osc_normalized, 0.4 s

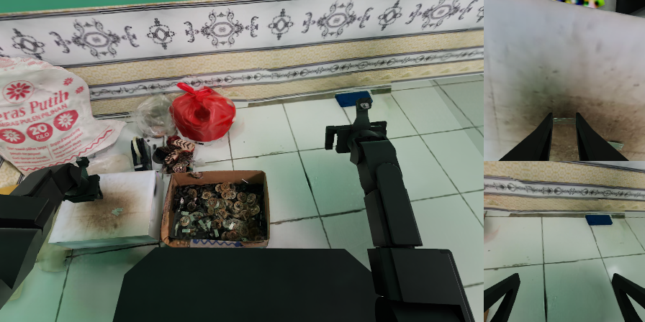R 611 -277 352, 85 -10 -52, -1 -99 17, 99. L 478 518 136, 1 0 -100, 25 -97 0, 24. Base. Camera 218 25 835, 50 0 -86, 1 -100 1

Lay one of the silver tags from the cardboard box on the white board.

[0.000, 0.000, 0.000, 0.000, 0.000, 0.000, -0.98, 0.010, -0.022, -0.008, -0.010, 0.002, 0.002, 0.56, 0.000, 0.000, 0.000]
